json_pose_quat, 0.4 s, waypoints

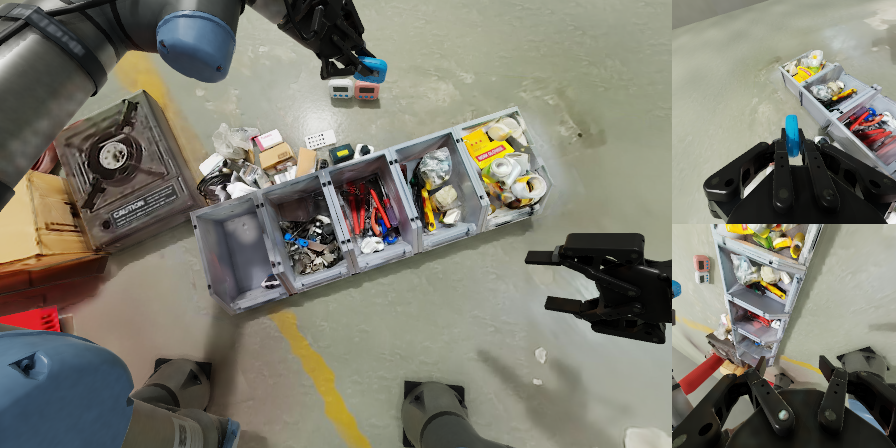R 336 -347 283, 0 58 -82, -71 -57 -40, 81. L 711 -92 226, 1 -72 -69, -97 16 -18, 20. Camera 348 -75 653, 13 4 -99, 7 -100 -4
{"right": {"position": [0.336, -0.347, 0.283], "rotation": [0.279, -0.879, 0.369, 0.117], "gripper": 0.081}, "left": {"position": [0.711, -0.092, 0.226], "rotation": [0.241, 0.568, -0.723, 0.311], "gripper": 0.020}}

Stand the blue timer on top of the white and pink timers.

{"right": {"position": [0.336, -0.348, 0.283]}, "left": {"position": [0.780, -0.055, 0.147], "rotation": [0.270, 0.654, -0.653, 0.271], "gripper": 0.000}}
